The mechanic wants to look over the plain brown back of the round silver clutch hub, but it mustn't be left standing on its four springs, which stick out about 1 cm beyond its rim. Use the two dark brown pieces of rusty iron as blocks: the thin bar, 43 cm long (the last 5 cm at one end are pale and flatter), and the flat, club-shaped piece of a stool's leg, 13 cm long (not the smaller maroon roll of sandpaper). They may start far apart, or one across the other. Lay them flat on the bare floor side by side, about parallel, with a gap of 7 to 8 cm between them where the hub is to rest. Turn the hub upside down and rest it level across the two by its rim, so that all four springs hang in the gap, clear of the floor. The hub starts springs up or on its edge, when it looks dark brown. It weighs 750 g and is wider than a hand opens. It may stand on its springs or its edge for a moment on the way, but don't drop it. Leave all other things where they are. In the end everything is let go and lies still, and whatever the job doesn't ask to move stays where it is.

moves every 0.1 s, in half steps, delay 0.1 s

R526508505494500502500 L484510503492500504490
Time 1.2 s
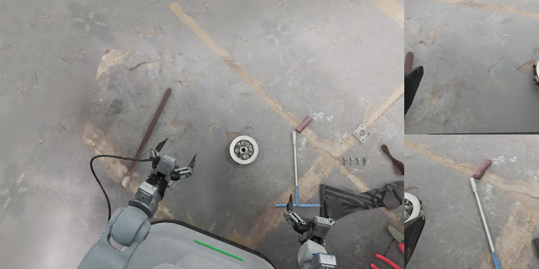C583 R573735227514561578598500482101e554656085 L478732266537558572589501454102e407658138

R550514510486502501500 L470522505482498507490
R593518522486502499495 L441534518482498511482
R609522529488500501495e572540543 L425546523484498509488e458506544
R631530528488502497495e586536548 L407564524484498511484e452502550
R629534527490502498500 L403570522484498511490
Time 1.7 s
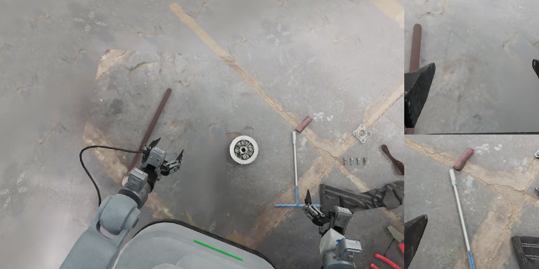C583 R593741232513570570598501481097e566663093 L463743269532572562589500455081e402660145

R627538527490502500500 L405574522484498509486
R629538525490502500500 L405578522484496509490
R629540525490502500500e592508558 L411582524484496509485
R629542525490502500500e595500562 L417584525484498509490e467512567
R625546525490500500495 L433580523484498509486e471512569
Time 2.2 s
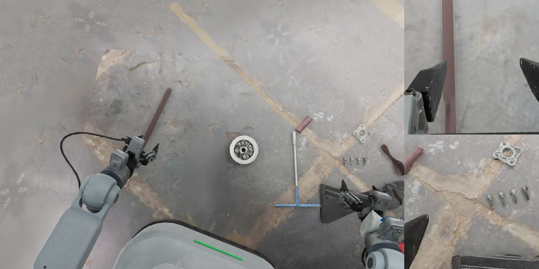C583 R624750239513576564598500481096e586668107 L442762274525582551590499457060e396663157

R621548525490502502495 L447578516484498509491
R621552523490502502495 L476566511486498505489
R621552525490502502500e573494583 L486552509488498505493
R619558523488502499500e570492593 L498528506494500504495e488504536
R619560525486502499500 L500510504e481490525
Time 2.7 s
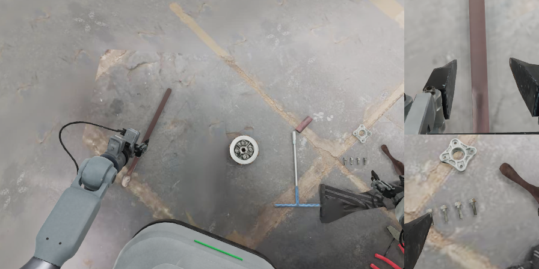C583 R653761246512581558598499481091e603668127 L435776277519588543591500459046e393666168

R601566522486502501500
R591562520488504501500 L504502498
R559560515488504501494
R538554512488502501494 Le483488515
R516532507494502502500 Le483488515
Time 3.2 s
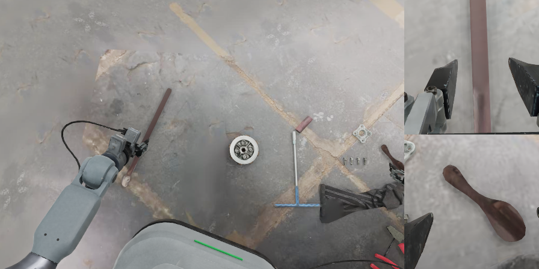C583 R671775251512586549598498480086e611669149 L435776277519588543591500458046e391665171

R508512500
R500504498
hold
hold
R502522508 L502522504
R503542512 L502542510
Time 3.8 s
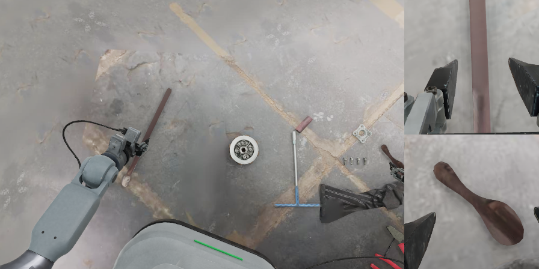C583 R673778252512587549598498479085e611670156 L435777278519588543591501458046e390665174

R503550512 L504550510
R506548506498504500500 L502548508
R506538504 L504540506500498500490e505512528
R502534502 L502534506498498500490e501506526
R494520494496498502500 L500518504498502500460
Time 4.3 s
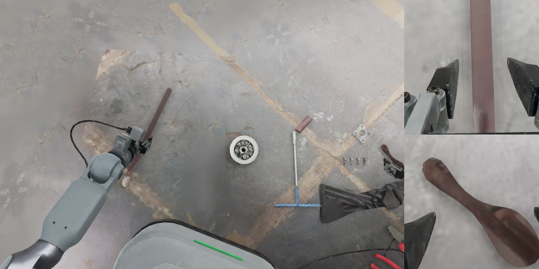C583 R673788255513587548597498478085e609671166 L436788279519589542591500459038e392668178

R483510485494494502500 L500504504500500500463
R479504479492488502500 L498500500500500500474
R475502477490482504500 L500500500500500500481
R471502477488480503500 L500500500500500500481
R473502479486480503500 L500500500500500500481e490492510
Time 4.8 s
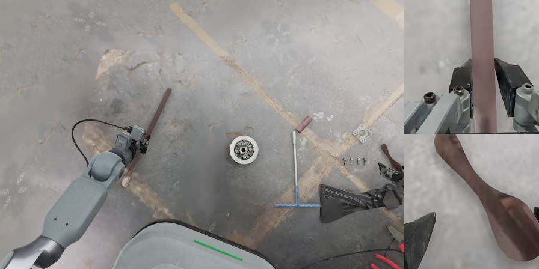C583 R669790250507590544599499487085e609670167 L436788280519589542591500458020e392669180

R473500485488482501500 Le488490511
R476500489490486502500
R486500495496490502500
R494500498
hold
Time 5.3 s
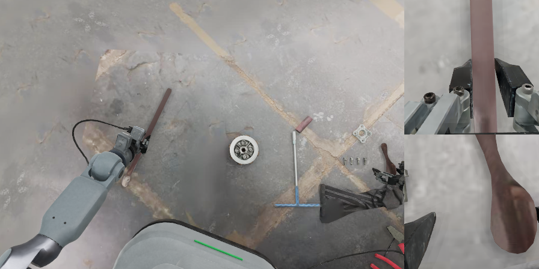C583 R663790247500593537600500499085e611669166 L436788280520589542591500458020e390668181

hold
hold
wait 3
R504498498500504500480 L502480502
R508494496500506500480 L502462502
R510494496500504500460 L533436513502506500490
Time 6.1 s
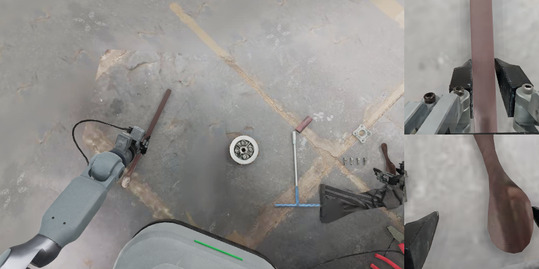C583 R664789247500593537600500498075e611668166 L435787278519589541591500458020e390667182

R508496498500502500460 L565416531506512498490
R504498500500502500460 L608418541506516496490e490496540
R502498502500502500460 L626432543504516496490e504512556
R502498502500500500461 L640446544504518496490
R504498502502500500461 L642456542504516496490
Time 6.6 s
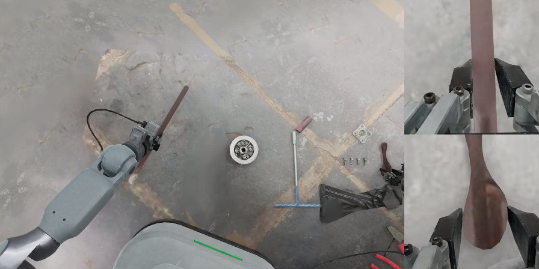C583 R665789246501593536600501496040e612668165 L457774282522590537585500448020e390667190

R504498502502500500461 L642466540504514496490
R502498502 L642470542504512496490e527516609
L640476542506514496490
R502498502 L634482544506514498490
R502498504 L639488538502514498490e559512613
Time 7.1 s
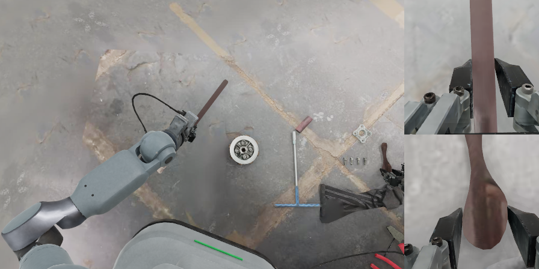C583 R665789246501593537600501497040e612668165 L486770288527590535580500440020e399674208

R502498504 L639490538502514498490e569508609
L636494544506514496490
L636500542506514496490
L625508535502516496490e589506574
L611512535502516498490e583494576
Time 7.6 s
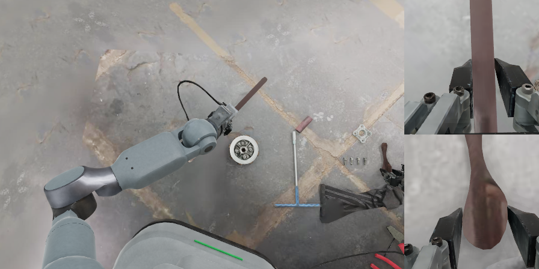C583 R665789246501593537600501497040e612668165 L522773294533589530570499429020e419678230

L577518535504514498490
L557522526504512498490
L527512517504506498490
L515496513e507490518
L513486513e501490516
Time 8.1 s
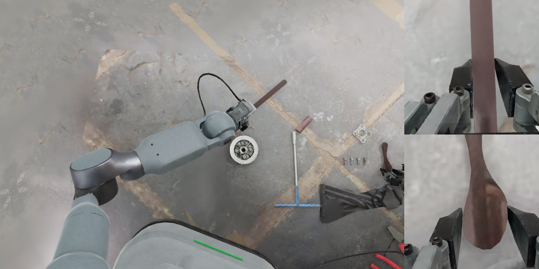C583 R665789246501593537600501496040e612668165 L532779297534589529564500423020e430677239

L513484513
L513484513
L513484513
L513484513
L511484512
L512488510
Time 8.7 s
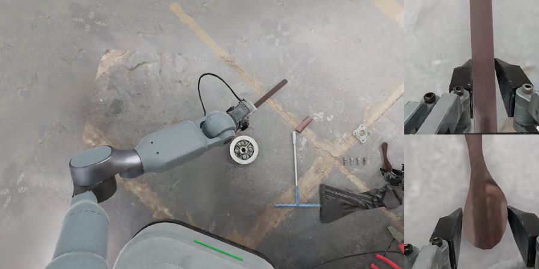C583 R665789247501593537600501496040e612668165 L532778298535589529564500423020e430676241

L508492506
L508492506
L506492504
L506492504
L506492504
L508492504
L506492504
L506494504
L506494504
L504494504
L504496504
L504496504
L504494504
L504496504
L504496504
L504496504
L504496504
R498478502 L504518504
R498454504 L504540504
R477426519 L500550498
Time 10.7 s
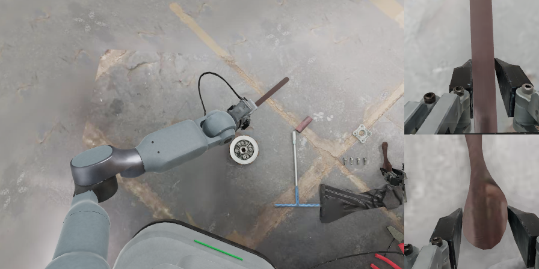C583 R665785247501593537600501496040e613667162 L534780300537588531564500423020e431676241

R455414534 L496548492e519496513
R418418553496496506490 L496532496e513492517
R402430556492496510490 L496522500
R391444559494498510490 L500510500500500502520
R392460542486496505490e590366558 L502504496500500500520
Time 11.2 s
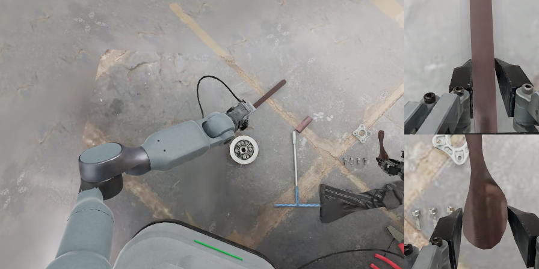C583 R650768258496594535600507494040e618661156 L533787300536588530564500423021e434676243

R377476533484498507490e563384575 L502504494498500500518
R368480535484500505490e541408584 L491512488498500502506e499488516
R374484537486502501490e519440579 L485490485e481482519
R378488541490502502490 L475466483498502506500
R380494541494506502490 L477446479494508498500
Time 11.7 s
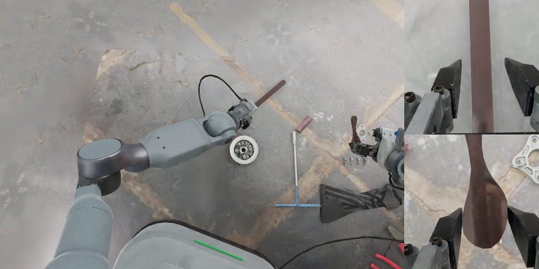C583 R619761270492596526599511488040e628642173 L533782300536588531565500424039e430672246

R382496541494510500490 L483436481495514488500
R376502543496512500490 L453424486495518486508
R376502547498514500490e465526563 L435414479493520484508e389422513
R376508541498518498490e459526566 L415414476493518484510e384410505
R384510541498520494490 L407422470493518484506
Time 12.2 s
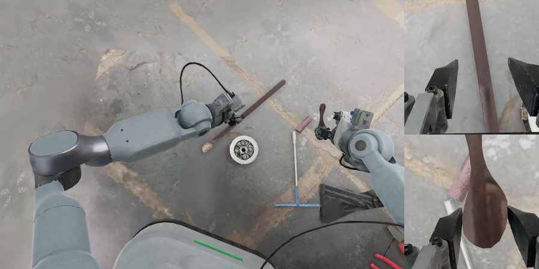C583 R590761282497597524596509473040e620648188 L523759298553582521552488416047e409658248

R380514541500528492490 L397434464491518486508
R380522537502534492490 L393438467491518488505
R389528529504540490490 L389442469490518490508
R401534524506546488490 L385446471490516490505
R427536511506544488490 L393458475490516490508
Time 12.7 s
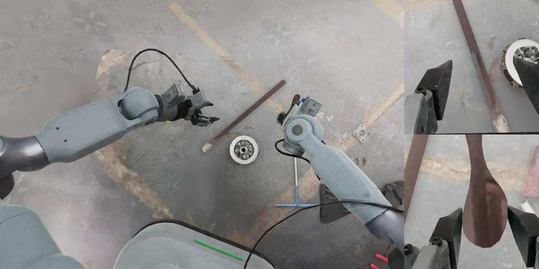C583 R562766293514595526582503443040e602660202 L499739293567574506535476409058e388638243

R452534502505540488490 L401468476488516490506
R486528495504532490490 L425484483488514490509
R492522494504524492490 L438498491488512492506
R504514492500512494490 L464510494492506498500
R498508496 L478518499e498508494
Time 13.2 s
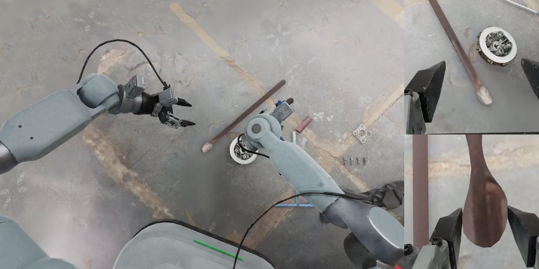C583 R555771293527593525566501425040e587668207 L484732290575566493520467408068e381630238

R502504498 L490516492e498510492
L490514490
L490514490
L490514490
L490516490
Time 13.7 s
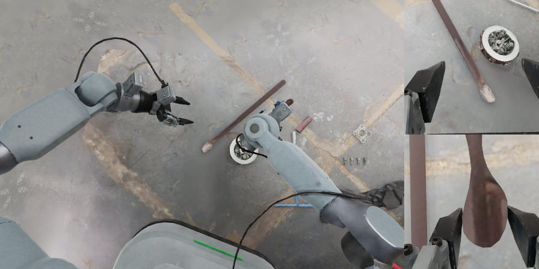C583 R556771293528593525566500425040e586668207 L484732290575566493520468408068e381631238

L490516490
L492512492
L492512492
L492512494
L492510494
L492510494
L492510494
L492510494
L492510494
L494508494
L496506496
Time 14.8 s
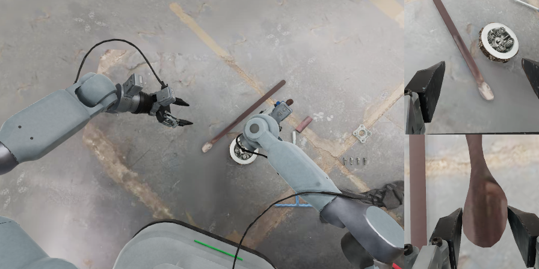C583 R556771293528593525566500425040e586668207 L484733289574567492520467408068e381631238

L498504498
L498504498
L498504498
L498502498
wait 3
R504522492
R509546486
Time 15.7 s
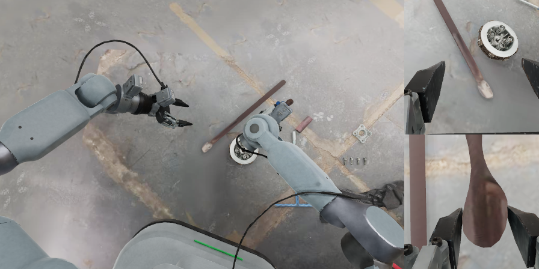C583 R556772293528593525566500425040e586669207 L483733289574567492521466408068e381631238

R513564479
R517566479
R513552487
R508538492
R502524500
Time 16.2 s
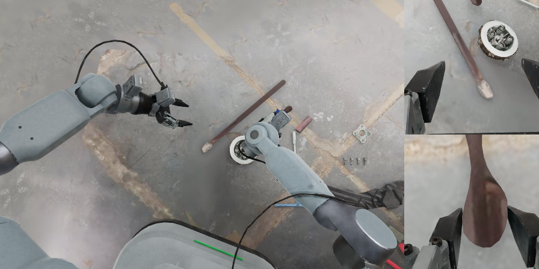C583 R558786289528593524566500425040e582672205 L483733289574567492521466408068e381631238

R502518500
R502510500500498500515
R500504500500498500515
R500500502502500500514
R502500502502500500505
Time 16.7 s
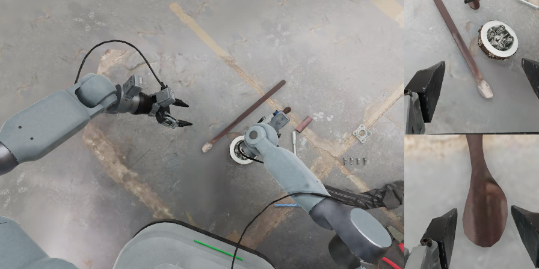C583 R558788289528593525567500425051e581673205 L483733289574567492521466408068e381631238

hold
hold
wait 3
R496476496
R492450492
R486436495502508508506
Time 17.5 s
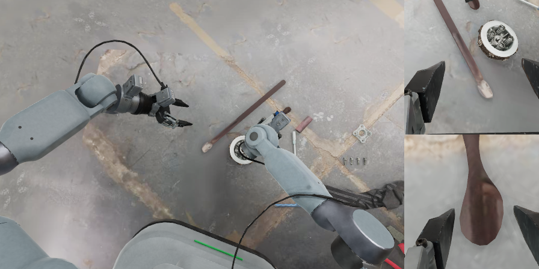C583 R558784287528593524567499425053e584672203 L483733289574567492521466408068e381631238

R480434499503514516506
R465428483501524524513
R445424464501530528510
R420436447499532530516e512520458
R411454432493534528512e496526462
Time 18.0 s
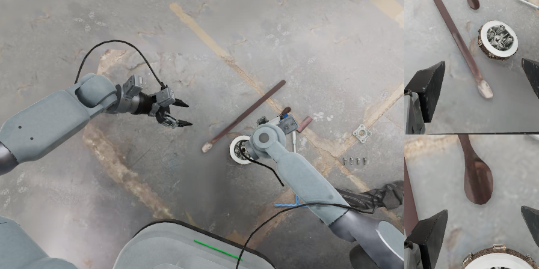C583 R549768280515597520547510412070e590672198 L483733289574567492521466408068e381631238

R411476430487538525517
R417490438485540521511
R436506453485536517513
R455516466485532515508
R483520485488526509509e488502509
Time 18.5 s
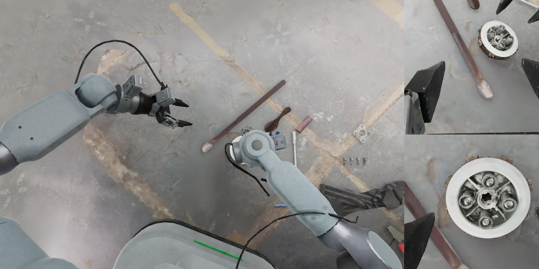C583 R531767265502600505516505401091e586678193 L483733289574567492521466408068e381631238

R494522494490520506505e493496516
R504512504496510500500
R502504502
hold
hold
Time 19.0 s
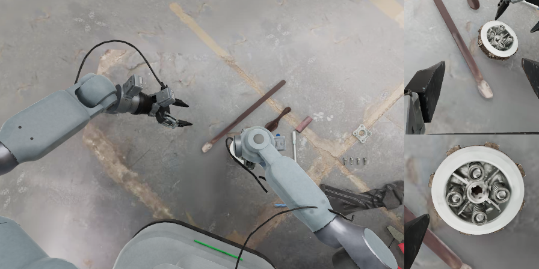C583 R530770264500600500506500400095e584678194 L483733289574567492521466408068e381631238

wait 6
R500520504500494500500
R498540506500488500500
R500550500498490500500
R500550496498494500500
R500542494
R500534494e496498506
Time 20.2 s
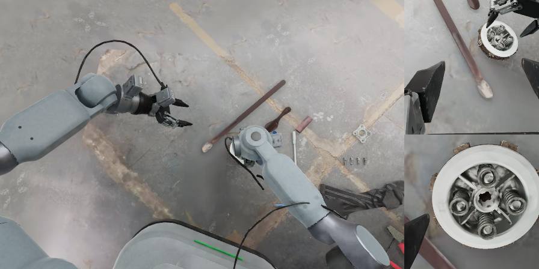C583 R530779266500600501513501401095e581679195 L483733289574567492521466408068e381631238

R500520494498500502460e502496506
R504506500500498500460
R502500504500500500460
R502500502500500500460
R502500502500500500460
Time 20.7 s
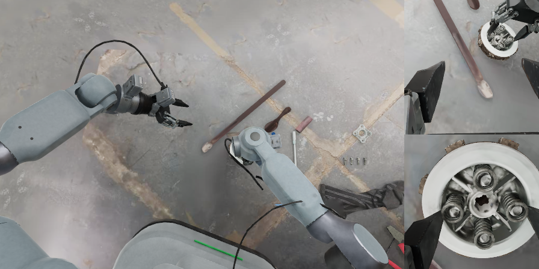C583 R530782265499600500514500401072e581679196 L483733289574567492521466408068e381631238

R502500500500500500460
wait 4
R502480502
R502460502
R497428512518500503490
R493406524534498505490
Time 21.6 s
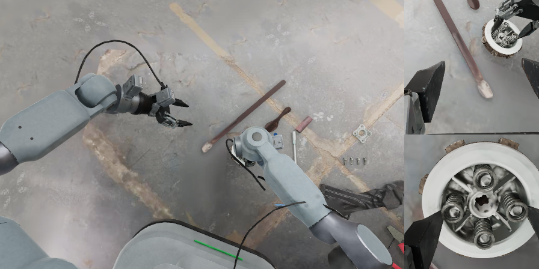C583 R532776265500600502513502401072e585678191 L483733289574567492521466408068e381631238

R489406522548496508490
R485412525558496510490
R487424525560498513490e529522373
R491432526558498512490e508526366
R493444528558500512490 L514492499500502500500
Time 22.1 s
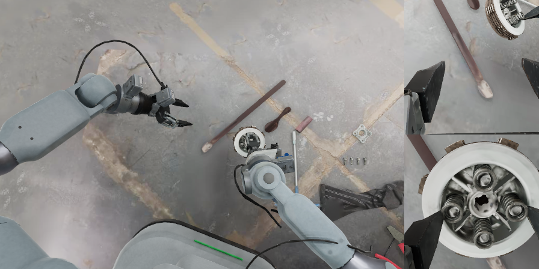C583 R532760271495590543514543411072e596679172 L483733289574567492521466408068e381631238

R499452528560500513490 L526486497500504500500
R501464526560500511490 L558474496500506498500
R505472524558500508490e464514400 L580468495500508498500
R505482518552500508490e453516418 L600476494502508498500
R509488512546504508490 L604490492502506498500
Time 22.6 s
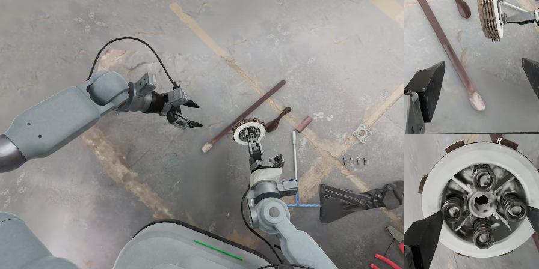C583 R532751277486553584508585447072e593682146 L497730288573567489517466408068e385634241

R508492510538502506490 L593508488502506498500
R504492508530502503490 L577518489502506498500
R504492506516502501490 L552524494e534542511
R502488508508500500490 L536526496e528536507
R499482512 L518516501
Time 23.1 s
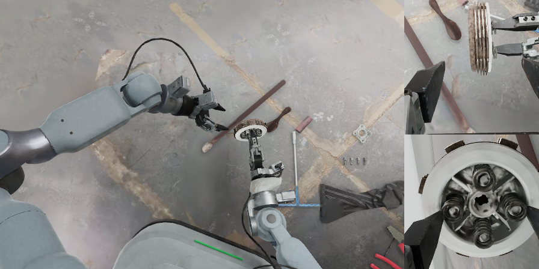C583 R533752277486537592505593464072e587684139 L514733285573567486514466407068e393642246

R499480512 L506506502
R501480512 L500504504
R499478512
R499478512
R500482510
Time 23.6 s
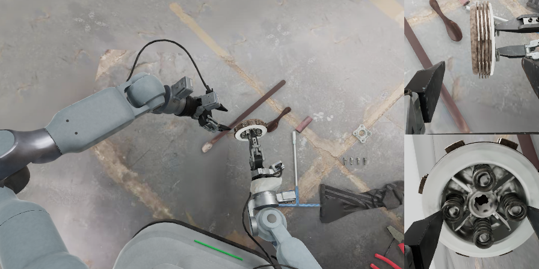C583 R533752277486536592505593465072e587684140 L515734285573567487514466407068e394644246

R498486508
R498492506
R498496502
hold
hold
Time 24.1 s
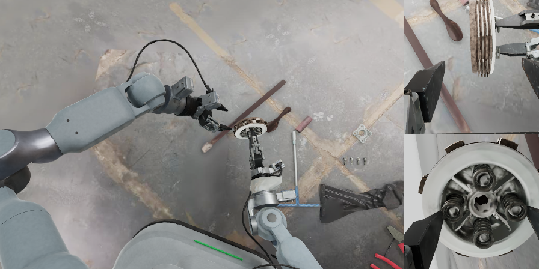C583 R533750278486534593505594466072e587684140 L515734285573567487514466407068e395645247

hold
L514512495
L528526491498502500500
L539536486
L537542488496500500500
L530538489
L526534493
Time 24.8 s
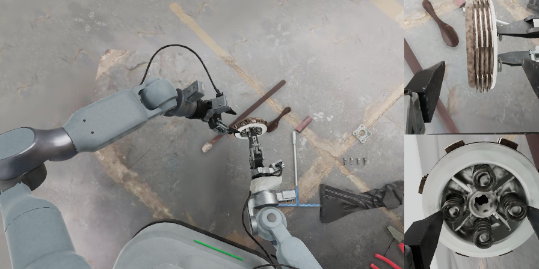C583 R533750278486534593505594466072e587684140 L523741283574566485513465407068e401650248

L522528495
L520526493
L510516494500500500460
L502508498500500500460
L498504500500500500460
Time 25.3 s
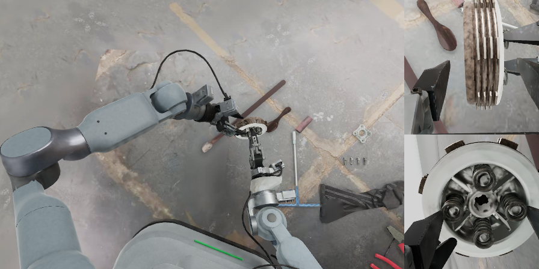C583 R533750278486534593505594466072e587684140 L528746282574566485513464408040e405654249

L498502500500500502461
L498502500500500502471
L498502500500500500471
L498502500500500500470
hold
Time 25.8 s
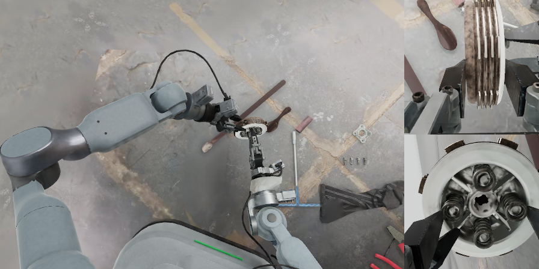C583 R533750278486534593505594466072e587684140 L528746282574566485513464408031e405654249

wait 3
R500500500500500500524
R500500500500500500524
R500500500500500500522
R504508498498500500507 L502496502
R504510498 L504492502
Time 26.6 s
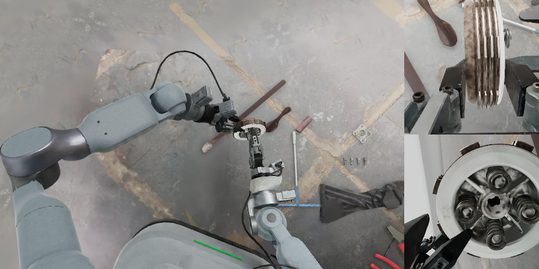C583 R532748279486533593505594468096e587684139 L527747281573567485513464408030e405654249

R504510498 L504492502
R504510496 L504494502
R504510496 L504492502
R502508496 L504492502
R509500476 L504492502
R514490455 L506492502
R529476429 L506494502514502495490
R540470416 L506494502526506491490
R558464414 L508494492539510488490
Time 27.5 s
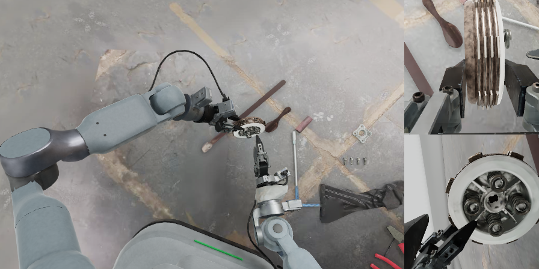C583 R537744270486533593505594468096e593679132 L526748283574567489512471405030e404654248

R565458419e549430426 L512496489549512486490
R573458427e549426432 L515498483553514488490
R575460433 L517500483552514490490
R568468447 L519502483552512492490
R558474456 L517504483554510492490e493520472
